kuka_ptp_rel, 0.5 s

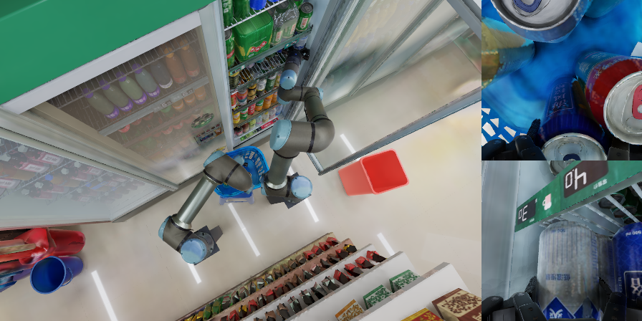R joints 54 -70 108 -198 -101 5, 644 -673 1279, 64 -69 -34, 73 68 0, 66. L joints 23 -15 101 -184 -85 -19, 372 -149 586, 14 -8 -99, 72 70 5, 65. Camera 49 18 2397, 18 -10 -98, -50 -87 0

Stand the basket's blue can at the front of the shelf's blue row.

R: PTP_REL {A1 0.11, A2 -0.08, A3 0.05, A4 -0.01, A5 -0.32, A6 -0.11}
R: GRIP(80.7)
L: PTP_REL {A1 -0.36, A2 -3.04, A3 1.91, A4 1.17, A5 0.05, A6 -0.36}
L: GRIP(24.4)
